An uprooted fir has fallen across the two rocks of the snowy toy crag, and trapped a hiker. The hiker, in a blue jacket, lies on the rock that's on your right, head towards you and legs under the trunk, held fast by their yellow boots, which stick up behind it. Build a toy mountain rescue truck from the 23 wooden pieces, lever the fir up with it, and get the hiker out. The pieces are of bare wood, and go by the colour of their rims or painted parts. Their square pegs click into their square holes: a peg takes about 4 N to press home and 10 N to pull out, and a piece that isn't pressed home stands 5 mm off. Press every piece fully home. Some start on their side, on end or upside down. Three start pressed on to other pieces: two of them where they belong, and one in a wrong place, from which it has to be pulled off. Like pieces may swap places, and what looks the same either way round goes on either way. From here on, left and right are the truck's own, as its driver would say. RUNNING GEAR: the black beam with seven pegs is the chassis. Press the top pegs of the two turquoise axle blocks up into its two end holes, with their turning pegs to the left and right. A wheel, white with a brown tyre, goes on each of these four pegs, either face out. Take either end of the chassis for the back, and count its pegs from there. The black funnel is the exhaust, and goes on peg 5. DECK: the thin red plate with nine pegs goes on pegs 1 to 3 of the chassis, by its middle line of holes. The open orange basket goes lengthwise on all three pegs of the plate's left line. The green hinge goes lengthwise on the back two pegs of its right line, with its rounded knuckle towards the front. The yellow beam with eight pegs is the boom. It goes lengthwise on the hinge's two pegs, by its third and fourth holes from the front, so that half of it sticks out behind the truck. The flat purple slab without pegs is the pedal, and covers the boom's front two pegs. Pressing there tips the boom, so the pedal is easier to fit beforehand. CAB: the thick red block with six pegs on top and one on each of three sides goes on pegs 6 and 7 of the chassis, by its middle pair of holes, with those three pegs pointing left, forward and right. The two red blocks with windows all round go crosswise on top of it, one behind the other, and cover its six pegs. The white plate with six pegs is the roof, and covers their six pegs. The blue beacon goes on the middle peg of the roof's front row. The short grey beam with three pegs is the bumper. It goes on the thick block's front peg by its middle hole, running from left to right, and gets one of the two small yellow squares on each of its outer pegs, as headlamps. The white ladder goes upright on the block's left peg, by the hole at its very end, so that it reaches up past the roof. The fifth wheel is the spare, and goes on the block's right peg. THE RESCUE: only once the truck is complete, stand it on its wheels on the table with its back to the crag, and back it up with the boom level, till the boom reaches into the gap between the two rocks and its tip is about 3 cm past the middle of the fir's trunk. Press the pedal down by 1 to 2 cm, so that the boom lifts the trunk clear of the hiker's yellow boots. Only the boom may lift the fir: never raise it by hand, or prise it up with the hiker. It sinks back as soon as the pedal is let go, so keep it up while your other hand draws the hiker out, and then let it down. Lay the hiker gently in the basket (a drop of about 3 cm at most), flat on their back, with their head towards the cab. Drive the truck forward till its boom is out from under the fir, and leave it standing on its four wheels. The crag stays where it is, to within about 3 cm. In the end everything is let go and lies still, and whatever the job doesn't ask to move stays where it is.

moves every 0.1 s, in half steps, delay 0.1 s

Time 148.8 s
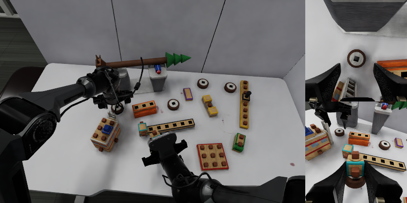C555 R501652313468550580591494540031 L461661356495597526598499521071

R497512492516492482490 L499512506
R497512490519490478490 L500508504
R499508494514492484490 L498508504
R499506492516492484490 L498508502
R497508490518492482490 L498508502
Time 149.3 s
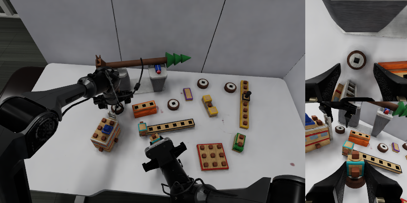C555 R501654312470546583588481543031 L461663356495597526598499521071

R497506492516492484490 L500506502
R495502495511494491490
R498500498506496497490
hold
hold
